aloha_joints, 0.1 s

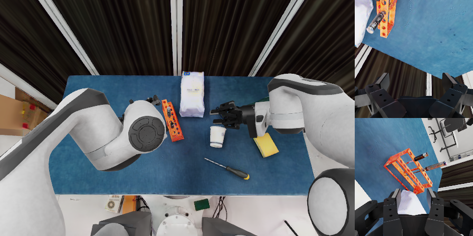R joints -6 18 -2 -130 72 110 101, 503 -121 153, 5 89 -46, 40 40 82, 43. L joints -1 -24 -14 -156 46 153 43, 463 172 275, 53 29 -80, -60 79 -11, 85. Camera 183 15 879, 38 3 -92, 8 -100 0
[-0.021, -0.420, -0.237, -2.722, 0.807, 2.676, 0.746, 1.00, -0.109, 0.323, -0.027, -2.270, 1.249, 1.919, 1.761, 0.51]

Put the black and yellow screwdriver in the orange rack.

[-0.176, -0.614, -0.006, -2.712, 0.188, 2.200, 0.832, 1.00, -0.124, 0.106, -0.085, -2.567, 1.301, 2.072, 2.112, 0.50]
